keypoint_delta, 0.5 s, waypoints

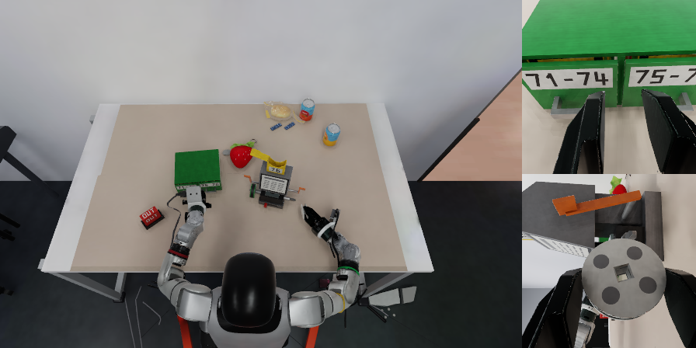R 182 1035 454, -63 8 77, 10 100 -2, 55. L -214 1041 536, -11 39 92, 99 1 12, 26. Camera 1107, 2 86 51, 100 -2 0

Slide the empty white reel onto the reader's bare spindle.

R466491500574541548555529517 L500500500496500499505500500
